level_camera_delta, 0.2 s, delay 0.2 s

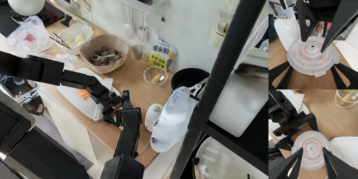R -28 854 540, -7 82 56, 99 -1 14, 55. L -46 899 560, 71 26 -65, -67 -1 -74, 93. Camera 940, 0 78 63, 100 0 0

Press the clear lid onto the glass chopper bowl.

R498512497498500501501 L500501500500500500494
